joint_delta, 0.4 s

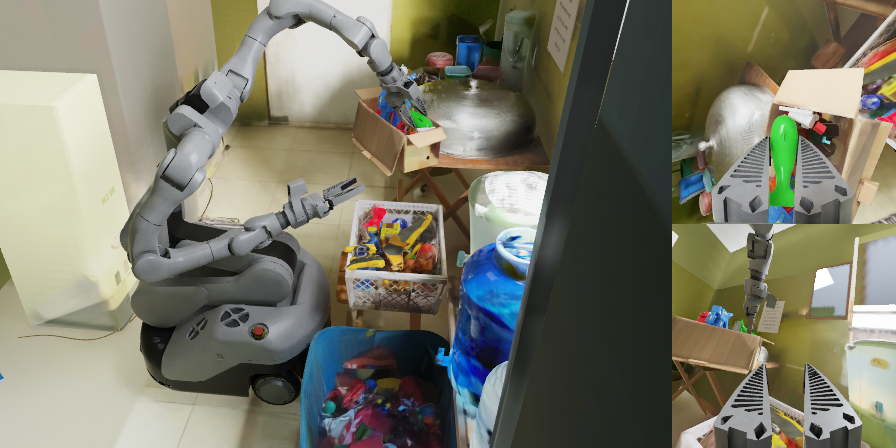R joints -86 -20 -25 -135 -15 11 -7, 428 28 749, 85 44 27, 39 -89 22, 67. L joints -102 29 144 -96 -98 68 -6, 615 326 843, 48 32 -82, -59 -57 -57, 47. Camera 523 -1551 1684, -8 82 -56, 100 10 0

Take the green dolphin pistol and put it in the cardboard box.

R500500500500500500500502 L488475548487468453511515
